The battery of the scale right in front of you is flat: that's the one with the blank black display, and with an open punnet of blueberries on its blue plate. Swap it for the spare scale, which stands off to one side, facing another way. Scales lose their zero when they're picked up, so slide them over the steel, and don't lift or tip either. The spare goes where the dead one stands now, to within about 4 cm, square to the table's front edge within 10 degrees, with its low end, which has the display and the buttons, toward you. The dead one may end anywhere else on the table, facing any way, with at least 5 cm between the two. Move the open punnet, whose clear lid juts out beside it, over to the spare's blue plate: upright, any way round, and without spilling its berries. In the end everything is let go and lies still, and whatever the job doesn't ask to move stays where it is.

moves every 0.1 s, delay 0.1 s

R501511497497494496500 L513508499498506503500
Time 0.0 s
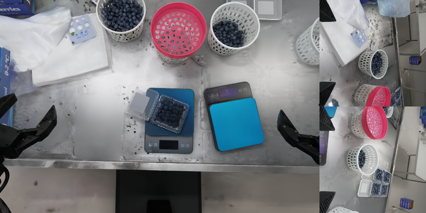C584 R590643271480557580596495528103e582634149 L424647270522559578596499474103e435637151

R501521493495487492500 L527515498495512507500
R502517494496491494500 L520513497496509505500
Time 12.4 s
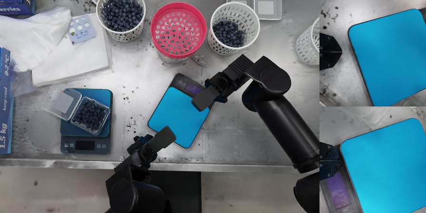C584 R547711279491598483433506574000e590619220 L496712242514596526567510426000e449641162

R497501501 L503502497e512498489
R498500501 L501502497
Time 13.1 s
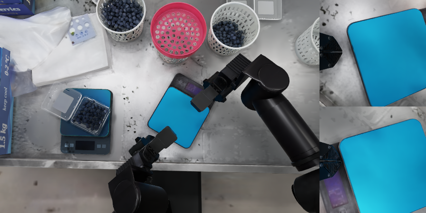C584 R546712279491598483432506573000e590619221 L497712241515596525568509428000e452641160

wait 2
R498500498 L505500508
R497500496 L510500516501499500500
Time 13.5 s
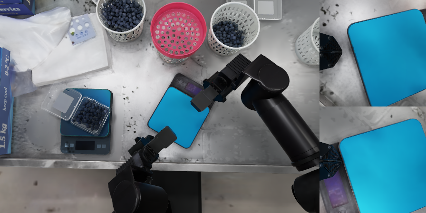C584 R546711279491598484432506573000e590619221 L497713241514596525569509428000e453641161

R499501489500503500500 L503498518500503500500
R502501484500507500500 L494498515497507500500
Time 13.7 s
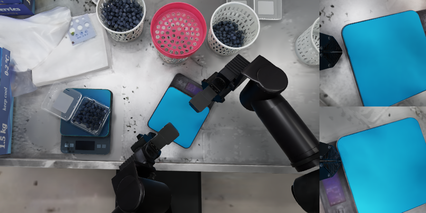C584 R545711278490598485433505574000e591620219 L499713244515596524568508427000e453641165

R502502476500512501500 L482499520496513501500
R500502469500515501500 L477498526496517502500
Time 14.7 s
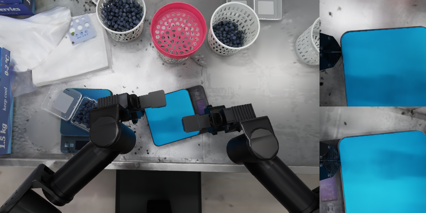C584 R540711257484599500488498599000e598631188 L486713271518598501514498401000e433635201

R476500477500516503500 L510496536499518500500
R475500478500516502500 L516495535499518500500
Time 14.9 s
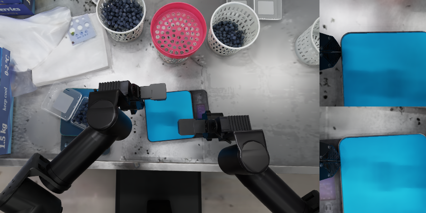C584 R537712253483599504501496600000e594634184 L486713278517598497501497400000e434632208

R475500481501516502500 L522494532498518500500
R473499482502516504500 L526494531499518500500
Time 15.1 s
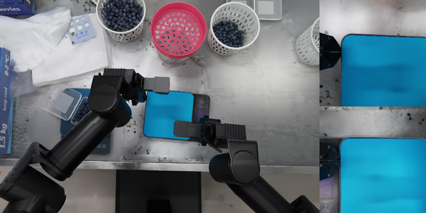C584 R534712250484599507514495599000e590636179 L489714284516598493488495401000e438628216

R477499486502513504500 L526494524499515499500
R481499490502509503500 L523495516499512499500
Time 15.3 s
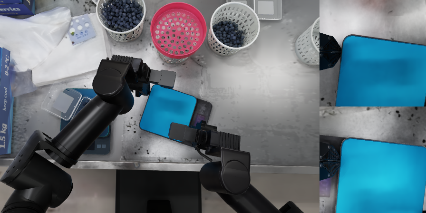C584 R530712247483598511524494597000e586638176 L493713289515598491477494403000e443624222

R497491499500498501500 L508489504500500499500
R509484504499488501500 L495482494502490499500e474506490
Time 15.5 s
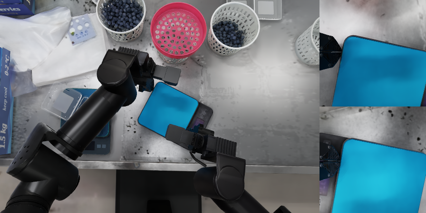C584 R528711246482598510524495597000e586638175 L495711291515598491476494403000e444623224

R523485518500484499500 L484487482503485498500e462513477
R529489522499483498500 L476493476503483499500
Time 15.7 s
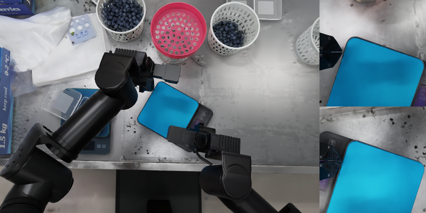C584 R531708248480598507512496599000e591636178 L493707289518598495487497401000e438625220

R528493530499483498500 L478499469502483499500
R526497534499483498500 L483502467503483498500
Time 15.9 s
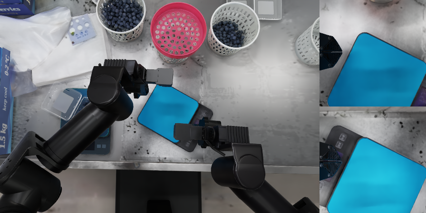C584 R536707252480598503499497600000e596633183 L488706284518598500501500400000e432628214

R521499537499483497500 L488503463502482498500
R517499538499483497500 L491503461502482498500
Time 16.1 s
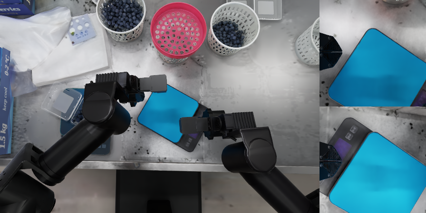C584 R539707259481598499486498599000e598631190 L485706278519598505515502401000e429631206

R513498538499482498500 L494503461502483498500
R514498538499483498500 L493504460502483498500
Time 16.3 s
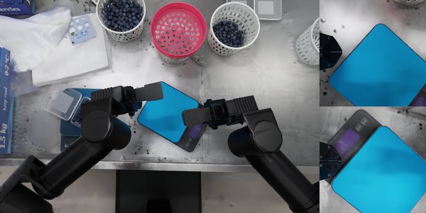C584 R541707266482598495472499596000e598628198 L483706271519598510527505404000e427634198

R514498539499483498500 L493503461502482498500
R511498538499482498500 L494503460501482498500
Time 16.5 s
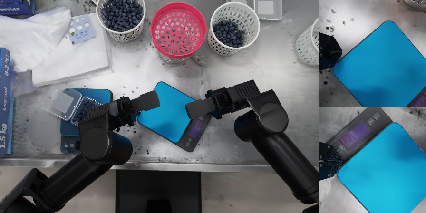C584 R543707273483598492460501592000e597625206 L481706264518597516540507409000e427637190

R505500538499482498500 L500504461501483497500
R499501537498483498500 L505505461502483497500e526511444
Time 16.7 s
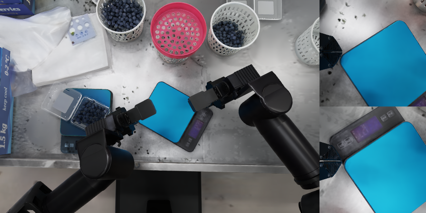C584 R545707280486598489448502585000e593622215 L480707258517596520552509415000e430639181

R487504532498483498500 L514510464502482497500e541509444
R480507528499483498500 L524515464500481496500
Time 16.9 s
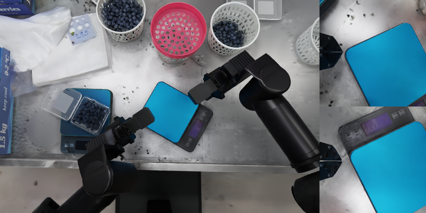C584 R542709286488598485437504578000e585618224 L481708252515596526562511423000e437641170

R479508514499486499500 L525514480500486497500
R484507501499491498500 L523512495500490498500
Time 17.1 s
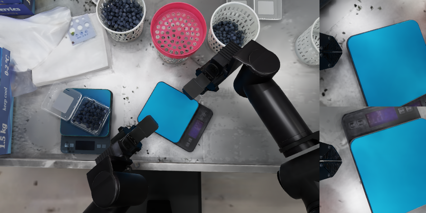C584 R537710289490598484429504570000e576614230 L486710248513595528570511430000e445641164

R492505493499496498500 L515507504499495499500
R494502490 L511502507
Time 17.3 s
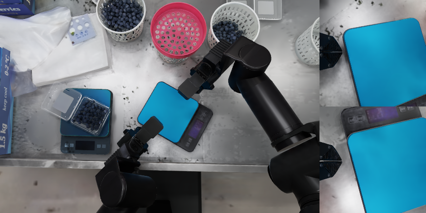C584 R535711288492598483427506568000e573614232 L489712248513595528574510433000e450641163

R502501488500503501500 L501499512499503499500
R509502487500506501500 L497499512498506499500
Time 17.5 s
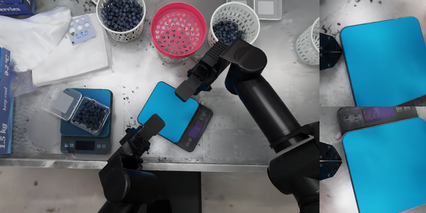C584 R534711287491598484427505569000e576615230 L489713250514596526573508432000e450642165

R514503480501510501500 L490497521496511500500
R513502474501513502500 L487497527494514501500
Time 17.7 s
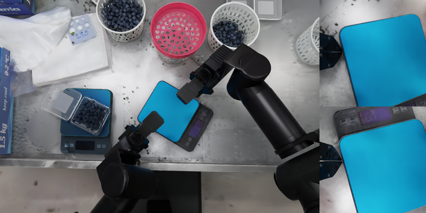C584 R536711285490598486433503574000e582619225 L489714251517596520568503427000e446642171

R512503468500514502500 L485495536497515502500
R508504465500514502500e533512462 L488494538498515502500
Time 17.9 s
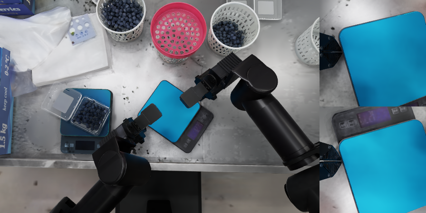C584 R540711280487599489441502581000e589622217 L486714256518597514560501420000e440641180

R503503464501513503500e528510463 L494495536498515502500
R501503464501512502500 L497494537498515502500
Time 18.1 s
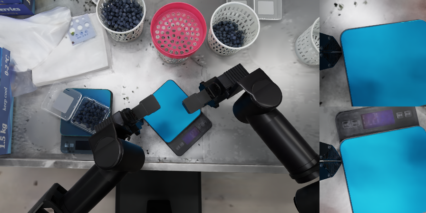C584 R541711275485599492450500587000e595624210 L484714262518598509551499414000e437639189

R498503465501513502500 L502494535498515501500
R495502466501513502500 L505494535499515501500e502488536
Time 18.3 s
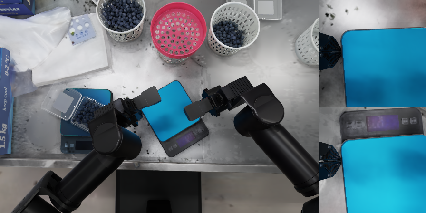C584 R542712269484599495460498591000e599626203 L484713268518598505542497409000e436637196

R493501466501513502500 L511495533499515500500
R492501467501513502500 L516496531498514499500
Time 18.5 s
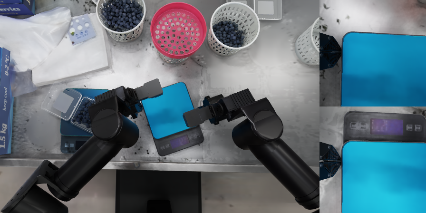C584 R542712264483599499469496595000e601627196 L484713274517598502532496405000e437635203

R491501472501510502500 L517495524498512499500
R491500478501507502500 L516495518499509499500
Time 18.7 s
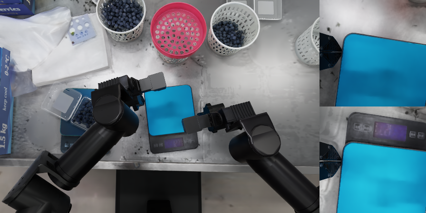C584 R540712258482598501478495597000e601629191 L487713280518598499524494403000e439633209

R503489489500504501500 L504486507500505499500
R515479496 L493476498e479493504
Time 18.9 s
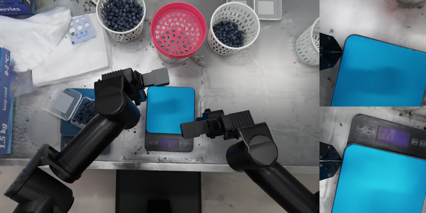C584 R540711255481598502481495598000e603628188 L488711281518598497520494402000e438631211

R528478502 L482473493501505501500e469492500
R535483501 L475475492501509503500
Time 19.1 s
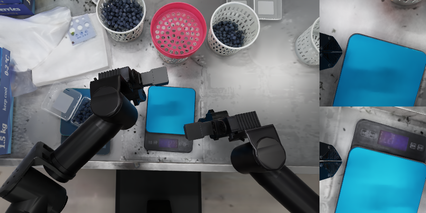C584 R544706256481598502481494598000e606626187 L485705279518598497517494402000e433630211

R537485499 L475476491502509503500
R525490499 L483485494502506502500
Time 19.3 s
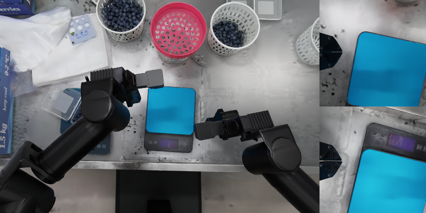C584 R551703256481598502481494598000e611623186 L481700278516599497511495401000e427628211

R523492500501500499514 L481490491501507502514
R526490498500499500509 L474489484500509503507
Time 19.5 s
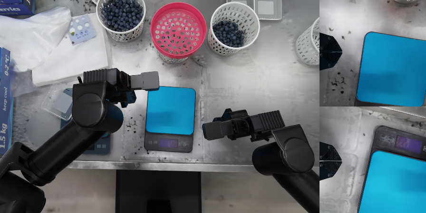C584 R554701255481598502481494598001e614620185 L478698276515599497506496400002e422627210

R533489500500500499507 L469487484501509503505
R529490501500501499525 L468494483501510503500
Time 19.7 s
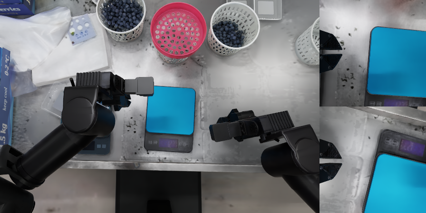C584 R561699256481598502481494598007e617617183 L472695273513599497499497400006e416625207

R523492500500500499524 L466499482501510503505e464483487
R521493500500500499517 L464501482501509504506e465481486
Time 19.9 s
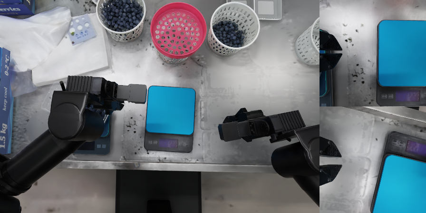C584 R565697256481598502481494598025e620615182 L466695270512599497492498400006e410622205

R521493499500500500530 L463501482501510504510
R521493499501500500526 L465502480501510503507
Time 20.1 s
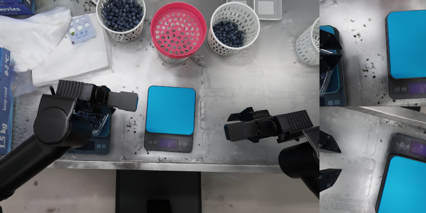C584 R569696255480598502481494598036e622612182 L459695267509600498484499401011e403619201

R521493500501500499518 L464501481501509503505
R520493499500500499530 L465501481500509504508
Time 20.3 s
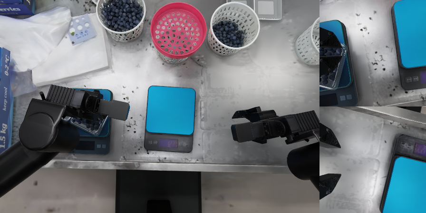C584 R573694255481598502481494598053e624610181 L452695263507600498477500403015e398615198

R521492499500500499526 L465501481500509504507
R520493500500500499518 L468501483501509503505
